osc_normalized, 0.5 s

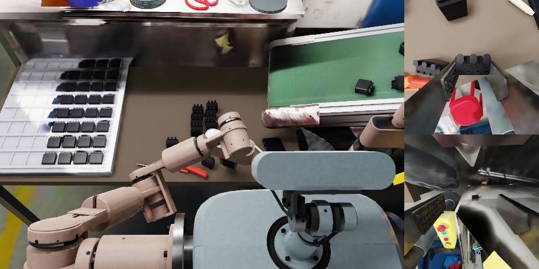R 425 -422 110, 1 -2 -100, -3 -100 2, 82. L 431 46 60, 19 -7 -98, -36 -93 0, 42. Camera -140 137 1041, 57 0 -82, 0 -100 0

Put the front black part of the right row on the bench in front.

[0.000, 0.000, 0.000, 0.000, 0.000, 0.000, -1.00, 0.001, -0.006, -0.143, 0.004, -0.006, 0.019, 0.08]
